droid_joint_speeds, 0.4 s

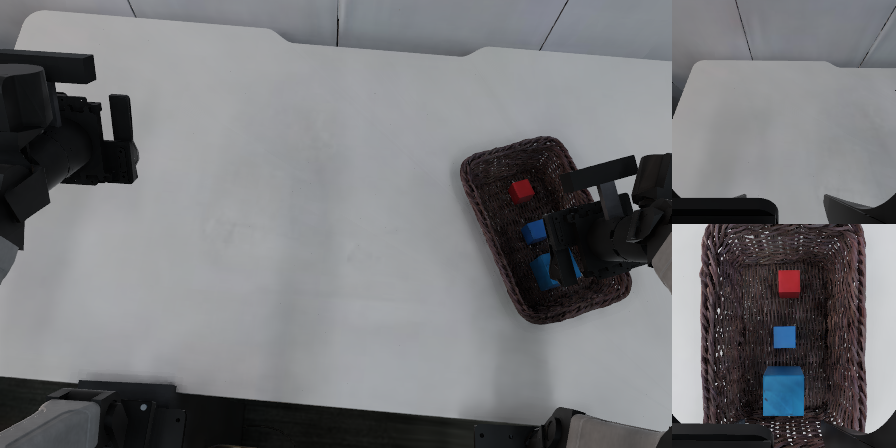R joints -14 84 51 -41 -11 -31, 257 -357 111, 31 11 -95, 33 -94 -1, 74. L joints -1 72 71 -43 -1 0, 331 301 252, 72 0 -70, -1 -100 -1, 74. Camera 21 1 877, 35 0 -94, 5 -100 2

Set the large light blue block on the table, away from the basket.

[0.02, 0.20, -0.18, 0.39, 0.01, 0.03, 0.00, 0.00, 0.00, 0.00, 0.00, 0.00, 0.00, 0.00]
